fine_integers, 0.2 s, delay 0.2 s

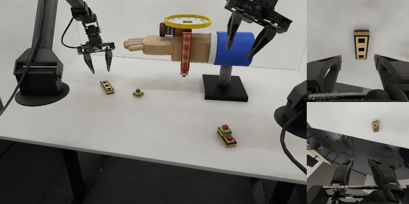R 140 -162 288, -45 32 -83, 1 -93 -37, 47. L 415 329 77, -42 -30 -85, 59 -81 -1, 55. Camera -451 -73 476, 84 17 -52, 20 -98 0
14025,-16186,28818,-26984,-1359,6456,4732,41490,32886,7665,27363,9026,-7719,5494

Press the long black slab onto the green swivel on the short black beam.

12152,-15492,28157,-24343,5948,8542,4862,42614,33150,6291,27190,9225,-7306,5550
